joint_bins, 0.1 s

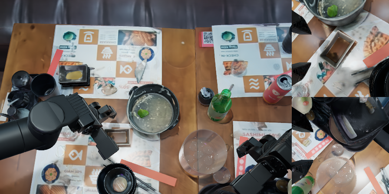R joints -64 -83 64 -154 6 29 91, 267 -218 225, 0 -1 -100, 74 67 0, 59. L joints 85 119 62 -121 -17 11 -56, 406 193 84, 18 -11 -98, -57 80 -20, 61. Camera 144 51 1057, 34 1 -94, 2 -100 0

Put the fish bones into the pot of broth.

128 128 128 128 128 128 128 143 133 148 133 163 144 122 122 145
